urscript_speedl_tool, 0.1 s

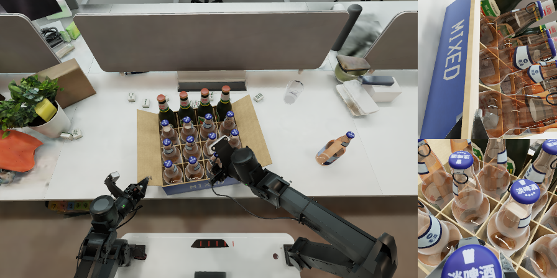R 24 690 307, -55 58 61, 73 -2 68, 40. L -224 742 242, 40 37 84, 56 -82 9, 4. Camera 896, 0 87 48, 100 0 0

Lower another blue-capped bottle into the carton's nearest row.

speedl(in_tool([-0.022, -0.001, 0.015, 0.00, 0.00, 0.00]), a=5) # right
rq_move(255) # right
speedl(in_tool([0.000, 0.000, 0.000, 0.00, 0.00, 0.00]), a=5) # left
rq_move(255) # left
